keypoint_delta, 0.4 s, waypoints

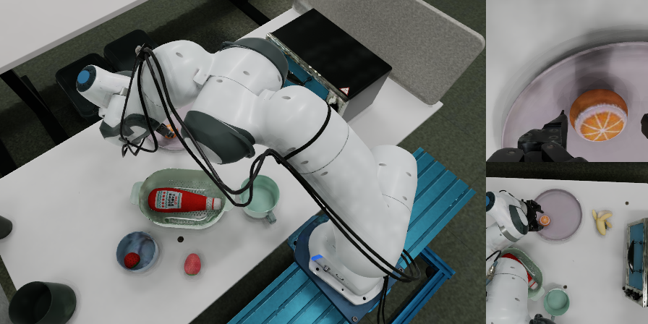R -267 963 618, 24 94 23, -69 0 72, 63. Camera 1008, 0 89 45, 100 0 0

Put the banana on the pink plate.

R608464568441516472518502485
